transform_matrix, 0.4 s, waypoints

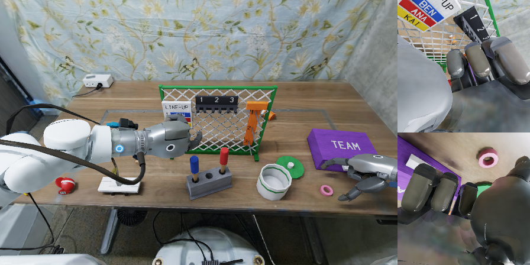R 343 -399 54, 0 26 -97, -100 -2 0, 92, tips -67 -109 234, -70 -223 234, -22 -139 139, -2 -145 134, 13 -153 126. L 431 88 218, 95 -6 -31, -4 -100 7, 92, tips -64 120 217, -69 231 217, -21 151 135, -3 156 125, 14 163 110. Camera 24 20 630, 69 2 -73, 1 -100 -2
right matrix: 0.020 -1.000 -0.005 0.343 -0.966 -0.021 0.259 -0.399 -0.260 0.000 -0.966 0.054; gripper: 0.092; thumb: -0.067 -0.109 0.234; index: -0.070 -0.223 0.234; middle: -0.022 -0.139 0.139; ring: -0.002 -0.145 0.134; little: 0.013 -0.153 0.126
left matrix: 0.316 -0.044 0.948 0.431 0.049 -0.997 -0.062 0.088 0.948 0.066 -0.312 0.218; gripper: 0.092; thumb: -0.064 0.120 0.217; index: -0.069 0.231 0.217; middle: -0.021 0.151 0.135; ring: -0.003 0.156 0.125; little: 0.014 0.163 0.110

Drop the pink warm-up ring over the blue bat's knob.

right matrix: 0.018 -1.000 -0.005 0.343 -0.965 -0.018 0.260 -0.399 -0.260 0.000 -0.965 0.054; gripper: 0.094
left matrix: 0.333 -0.280 0.900 0.346 -0.010 -0.956 -0.294 0.057 0.943 0.089 -0.321 0.198; gripper: 0.094; index: -0.069 0.230 0.217
